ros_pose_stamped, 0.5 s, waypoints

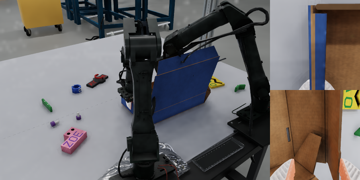R 239 -160 103, 3 -65 -76, -8 -76 65, 45. L 318 126 36, 12 0 -99, -2 -100 -1, 8. Camera -404 589 625, 71 -48 -51, -56 -83 0
right_pose: {position: {x: 0.2390, y: -0.1599, z: 0.1029}, orientation: {x: 0.937, y: -0.034, z: 0.027, w: 0.346}}
right_gripper: {position: 0.0449}
left_pose: {position: {x: 0.3177, y: 0.1258, z: 0.0364}, orientation: {x: -0.998, y: 0.011, z: -0.061, w: 0.002}}
left_gripper: {position: 0.0083}

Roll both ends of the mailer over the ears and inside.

right_pose: {position: {x: 0.2394, y: -0.1827, z: 0.1194}, orientation: {x: 0.989, y: -0.017, z: -0.002, w: 0.149}}
right_gripper: {position: 0.0475}
left_gripper: {position: 0.0000}
